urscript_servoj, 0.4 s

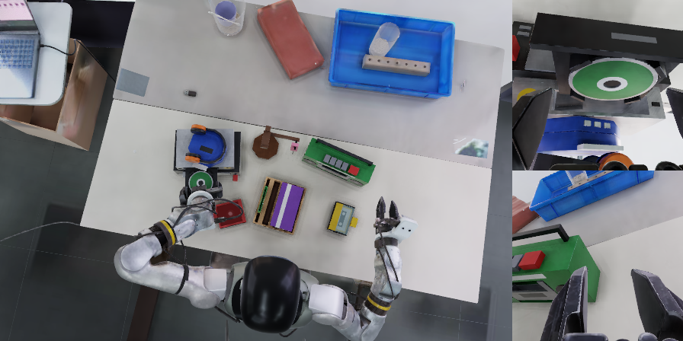R joints 18 -35 -40 -30 67 43 -1, 267 -296 118, 94 1 -35, -12 -93 -34, 30. L joints 32 118 27 -43 31 -5 -53, 240 211 116, 50 16 -85, -30 95 0, 80. Camera 106 41 1333, 16 2 -99, 14 -99 0
servoj([0.3186, -0.6034, -0.6981, -0.5282, 1.1701, 0.7477, -0.0116]) # right
rq_move(161) # right
servoj([0.5532, 2.0623, 0.4746, -0.7524, 0.5398, -0.0949, -0.9334]) # left
rq_move(3) # left

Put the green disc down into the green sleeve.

rq_move(157) # right
servoj([0.6413, 2.1432, 0.4557, -0.7069, 0.5697, -0.0105, -0.8343]) # left
rq_move(2) # left
